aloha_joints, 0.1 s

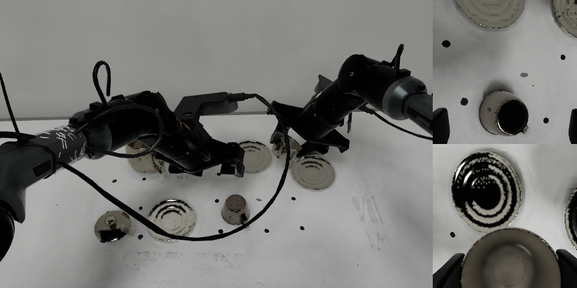R joints 12 131 -108 23 53 15, 504 -140 100, 26 38 -89, -22 -87 -44, 56. L joints -27 122 -95 -26 41 6, 434 0 115, 23 -48 -85, -36 -85 38, 81. Camera 16 3 620, 69 0 -72, -2 -100 -2
[-0.470, 2.133, -1.657, -0.461, 0.722, 0.106, 0.81, 0.201, 2.294, -1.884, 0.408, 0.921, 0.266, 0.56]

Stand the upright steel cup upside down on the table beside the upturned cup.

[-0.437, 2.121, -1.633, -0.569, 0.716, 0.207, 0.82, 0.160, 2.359, -2.006, 0.670, 1.102, 0.413, 0.15]
